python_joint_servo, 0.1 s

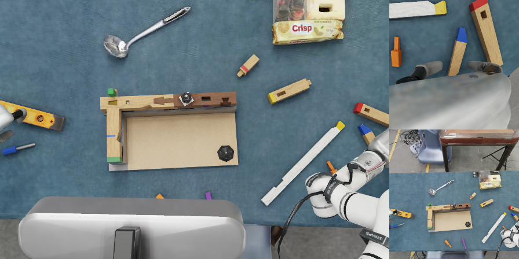R joints 44 -82 6 -86 15 83 -41, 353 -521 70, 9 -8 -99, 64 -76 12, 43, tips 3 94 124, -9 131 148, -17 78 93, -35 75 87, -51 83 81. L joints -21 -50 -19 -71 136 59 -33, 373 366 213, 0 -28 -96, 74 -64 19, 24, tips -2 90 118, 19 114 149, 18 81 75, 34 84 73, 51 87 68. Camera 226 -42 1136, 15 0 -99, 0 -100 0
right.servo_j([0.767, -1.429, 0.098, -1.502, 0.270, 1.451, -0.712])
right.gripper.move(0.043)
right.move_thumb(0.003, 0.094, 0.124)
right.move_index(-0.009, 0.131, 0.148)
right.move_middle(-0.017, 0.078, 0.093)
right.move_ring(-0.035, 0.075, 0.087)
right.move_little(-0.051, 0.083, 0.081)
left.servo_j([-0.362, -0.876, -0.334, -1.238, 2.368, 1.036, -0.568])
left.gripper.move(0.024)
left.move_thumb(-0.002, 0.090, 0.118)
left.move_index(0.019, 0.114, 0.149)
left.move_middle(0.018, 0.081, 0.075)
left.move_ring(0.034, 0.084, 0.073)
left.move_little(0.051, 0.087, 0.068)

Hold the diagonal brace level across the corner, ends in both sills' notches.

right.servo_j([0.777, -1.467, 0.117, -1.436, 0.317, 1.444, -0.735])
right.gripper.move(0.042)
left.gripper.move(0.030)
left.move_middle(0.018, 0.080, 0.075)
